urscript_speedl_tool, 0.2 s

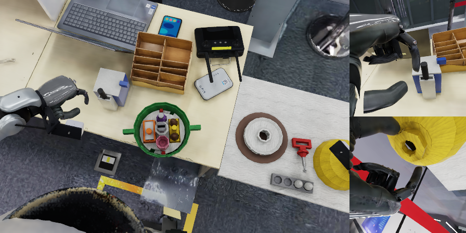R 582 896 121, 0 100 2, 48 -2 88, 62, tips 74 115 91, 20 179 113, 8 114 53, -11 115 52, -33 111 53. L -279 793 270, 35 94 -4, -73 25 -63, 24, tips 45 -113 92, 15 -139 114, -6 -101 57, -21 -103 55, -45 -99 55. Camera 1002, 0 96 29, 100 0 0

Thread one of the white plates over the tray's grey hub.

speedl(in_tool([0.010, -0.004, -0.089, 0.00, 0.00, 0.00]), a=5) # right
rq_move(65) # right
set_thumb([0.000, 0.000, 0.000]) # right
set_index([0.000, 0.000, 0.000]) # right
set_middle([0.000, 0.000, 0.000]) # right
set_ring([0.000, 0.000, 0.000]) # right
set_little([0.000, 0.000, 0.000]) # right
speedl(in_tool([0.000, 0.000, 0.000, 0.00, 0.00, 0.00]), a=5) # left
rq_move(173) # left
set_thumb([0.000, 0.000, 0.000]) # left
set_index([0.000, 0.000, 0.000]) # left
set_middle([0.000, 0.000, 0.000]) # left
set_ring([0.000, 0.000, 0.000]) # left
set_little([0.000, 0.000, 0.000]) # left
